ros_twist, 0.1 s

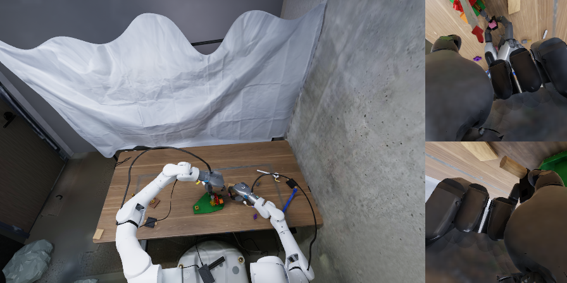R 523 -157 71, 26 32 -91, -92 -21 -34, 15, tips -66 -153 217, -65 -176 218, -31 -144 124, -10 -148 121, 4 -150 111. L 466 -65 241, 7 1 -100, 36 -93 2, 43, tips -55 135 228, -53 188 229, -23 143 133, -4 147 129, 11 154 117. Camera -90 -40 1311, 67 -1 -75, -6 -100 -3

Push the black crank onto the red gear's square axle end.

right_twist: {linear: {x: -0.005, y: 0.011, z: -0.002}, angular: {x: 0.00, y: 0.00, z: 0.00}}
right_gripper: {position: 0.000}
right_thumb: {thumb_x: 0.000, thumb_y: 0.000, thumb_z: 0.000}
right_index: {index_x: 0.000, index_y: 0.000, index_z: 0.000}
right_middle: {middle_x: 0.000, middle_y: 0.000, middle_z: 0.000}
right_ring: {ring_x: 0.000, ring_y: 0.000, ring_z: 0.000}
right_little: {little_x: 0.000, little_y: 0.000, little_z: 0.000}
left_twist: {linear: {x: 0.000, y: 0.000, z: 0.000}, angular: {x: 0.00, y: 0.00, z: 0.00}}
left_gripper: {position: 0.045}
left_thumb: {thumb_x: 0.000, thumb_y: 0.000, thumb_z: 0.000}
left_index: {index_x: 0.000, index_y: 0.000, index_z: 0.000}
left_middle: {middle_x: 0.000, middle_y: 0.000, middle_z: 0.000}
left_ring: {ring_x: 0.000, ring_y: 0.000, ring_z: 0.000}
left_little: {little_x: 0.000, little_y: 0.000, little_z: 0.000}
